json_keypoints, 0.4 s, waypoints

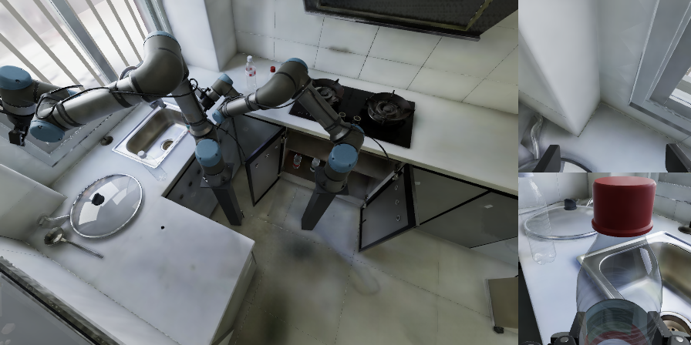R 279 490 859, -58 70 -42, 77 64 0, 56. L -77 987 1101, -11 63 -77, 98 18 0, 88. Camera -551 0 1698, 51 7 -86, 7 -100 -4
{"right": {"points": [348.0, 406.2, 909.4, 249.6, 466.0, 858.7, 307.9, 514.1, 858.7]}, "left": {"points": [-63.5, 911.0, 1193.1, -24.2, 996.5, 1101.2, -130.1, 977.5, 1101.2]}}

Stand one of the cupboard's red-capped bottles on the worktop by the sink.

{"right": {"points": [348.1, 406.5, 904.6, 265.1, 479.3, 854.2, 292.3, 501.7, 854.1]}, "left": {"points": [-64.1, 911.0, 1193.3, -24.7, 996.3, 1101.4, -130.6, 977.4, 1101.3]}}
